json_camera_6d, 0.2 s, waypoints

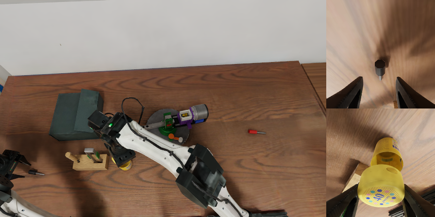R -161 178 709, -19 56 80, 58 73 -37, 53. L -546 242 750, 26 51 82, 20 -86 47, 43. Camera 819, -1 -48 -88
{"right": {"position": [-0.161, 0.178, 0.709], "rotation": [0.791, -0.397, 0.465, 0.581, 0.725, -0.370], "gripper": 0.053}, "left": {"position": [-0.546, 0.242, 0.750], "rotation": [-0.945, -0.040, 0.325, 0.200, -0.858, 0.473], "gripper": 0.043}}

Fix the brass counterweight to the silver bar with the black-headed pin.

{"right": {"position": [-0.158, 0.183, 0.713], "rotation": [0.795, -0.397, 0.458, 0.581, 0.716, -0.387], "gripper": 0.043}, "left": {"position": [-0.540, 0.246, 0.761], "rotation": [-0.950, -0.030, 0.310, 0.183, -0.859, 0.477], "gripper": 0.036}}
